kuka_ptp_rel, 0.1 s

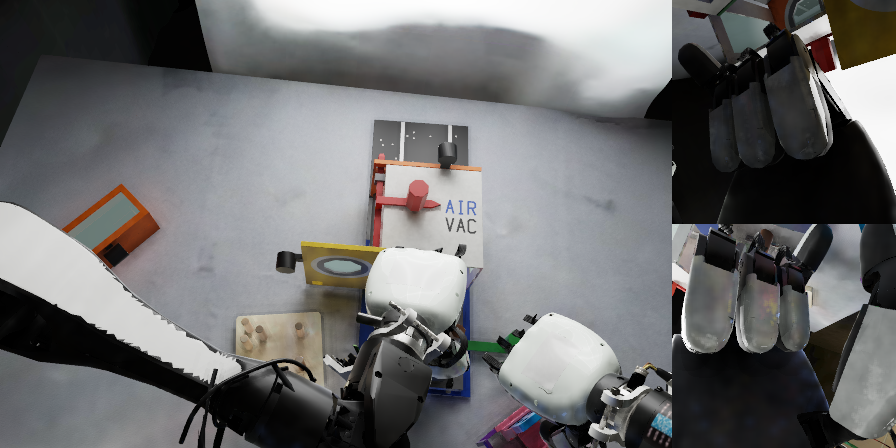R joints -51 -38 36 -22 18 -57, 278 -178 74, -46 25 -85, -69 -70 17, 21, tips 46 95 67, 50 47 71, 28 75 5, 41 72 -10, 52 72 -28. L joints 27 -94 41 -87 -85 120, 340 -74 101, 10 -78 -62, 99 13 -1, 24, tips 36 -96 72, 37 -45 74, 22 -73 10, 36 -72 -4, 50 -71 -18. Camera 163 20 731, 40 9 -91, 21 -98 0

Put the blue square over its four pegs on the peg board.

R: GRIP(17.6)
L: PTP_REL {A1 2.15, A2 7.82, A3 -3.89, A4 4.38, A5 5.52, A6 -4.90}
L: GRIP(30.2)
